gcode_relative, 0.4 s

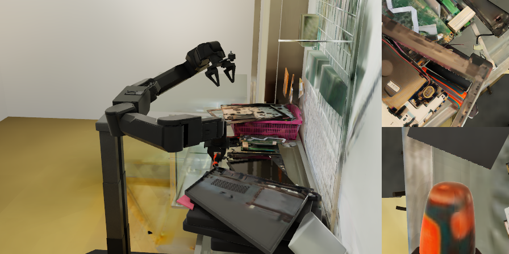R 498 -169 28, 1 26 -96, 100 -5 0, 29. L 519 115 289, 38 -32 -87, -64 -77 0, 99. Base. Camera 544 -1787 759, -9 94 -34, 100 10 0

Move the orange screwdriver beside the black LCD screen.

T1 G91 G1 X-1.0 Y-3.9 Z-2.8 A-0.1 B0.4 C-0.4 S0.0
T2 G91 G1 X0.0 Y0.0 Z0.0 A0.0 B0.0 C0.0 S99.3
